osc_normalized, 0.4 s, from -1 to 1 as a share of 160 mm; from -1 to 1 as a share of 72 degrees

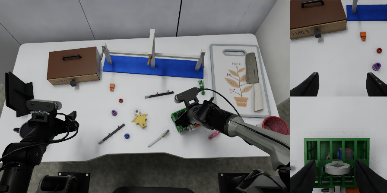R 254 -133 81, 33 14 -93, 41 -91 1, 47. L 219 290 211, 71 -8 -70, -11 -99 0, 60. Camera 3 -5 844, 40 4 -92, 0 -100 -4

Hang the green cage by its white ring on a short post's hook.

[-0.002, -0.003, -0.002, -0.004, 0.001, -0.003, 0.92, 0.001, 0.003, 0.000, 0.001, 0.006, 0.000, -0.21]
